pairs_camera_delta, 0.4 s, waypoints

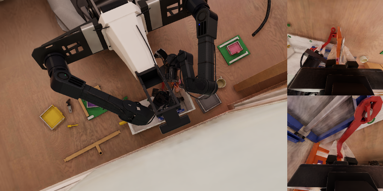R 104 -16 1455, 7 -10 99, -98 -21 5, 13. L 135 -139 1376, 0 16 99, 82 -56 9, 17. Camera 1494, 0 -15 -99

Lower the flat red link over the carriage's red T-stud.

R: position x=-7 y=+11 z=-1 rotation rx=-0.2 ry=+0.8 rz=+6.3 grip=-13 | L: rotation rx=+0.1 ry=+0.0 rz=+0.0 grip=-13
